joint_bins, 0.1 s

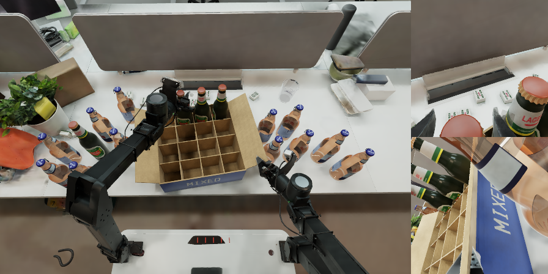R joints 7 57 13 29 -22 52, 305 -196 153, 84 49 -24, 9 -56 -82, 4. L joints -22 104 81 10 -1 0, 536 96 263, 90 -35 -27, -37 -93 0, 47. Camera -8 2 896, 48 0 -87, 0 -100 0

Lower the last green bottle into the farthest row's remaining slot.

128 128 128 128 128 128 0 128 123 126 125 128 128 163
